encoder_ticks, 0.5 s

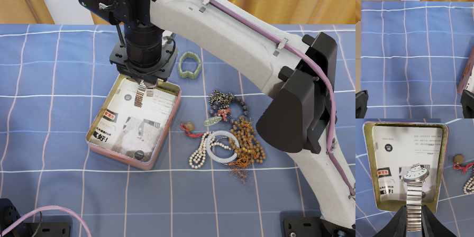R joints 54 131 136 -90 0 74, 270 56 174, 6 7 -100, -34 -94 -9, 13. L joints 13 75 92 -79 7 12, 277 357 305, 48 0 -88, -1 -100 0, 90. Camera -87 1 718, 45 -1 -89, -2 -100 0
2662,3542,3600,1025,2051,2887,13,2200,2899,3091,1148,2122,2187,90

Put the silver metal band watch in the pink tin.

2703,3645,3595,1138,2047,2954,0,2200,2899,3091,1148,2122,2187,90
